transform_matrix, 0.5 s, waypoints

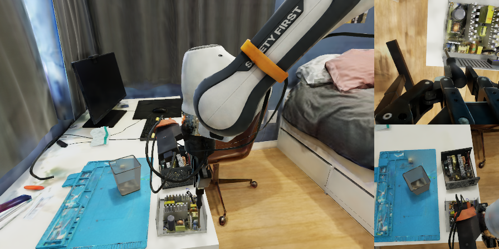R 390 248 164, 2 3 -100, 96 -28 2, 21. Camera -1 456 535, 83 -38 -40, -43 -90 -2
matrix: 0.279 0.960 0.023 0.390 0.960 -0.279 0.025 0.248 0.031 0.015 -0.999 0.164; gripper: 0.021

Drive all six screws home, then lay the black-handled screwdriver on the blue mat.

matrix: 0.076 0.997 0.005 0.380 0.997 -0.076 0.009 0.252 0.009 0.004 -1.000 0.258; gripper: 0.000
